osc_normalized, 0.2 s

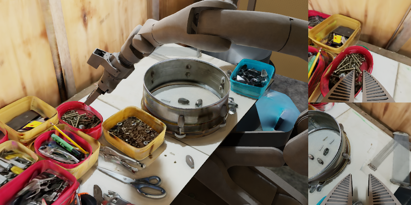R 535 -263 216, 30 26 -92, 64 -77 0, 41. L 760 284 121, 58 19 -79, 32 -95 0, 17. Camera 49 1015 881, 40 -68 -61, -86 -51 0

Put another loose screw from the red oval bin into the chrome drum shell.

[0.000, 0.000, 0.000, 0.000, 0.000, 0.000, 0.30, 0.010, 0.006, -0.028, 0.000, 0.000, 0.000, 0.69]
